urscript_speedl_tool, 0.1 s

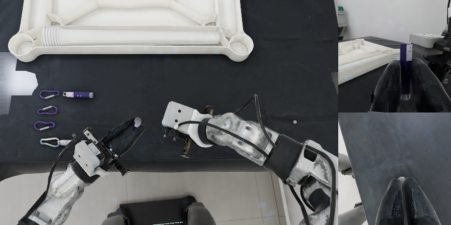R 35 685 144, -54 82 17, 30 0 96, 3. L -51 585 130, 74 -13 66, 67 -1 -74, 12. Camera 719, 3 96 26, 100 -3 0

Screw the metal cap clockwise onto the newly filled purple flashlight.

speedl(in_tool([-0.005, -0.005, 0.000, 0.00, 0.00, 0.00]), a=5) # right
rq_move(255) # right
speedl(in_tool([0.000, 0.000, 0.000, 0.00, 0.00, 0.00]), a=5) # left
rq_move(255) # left
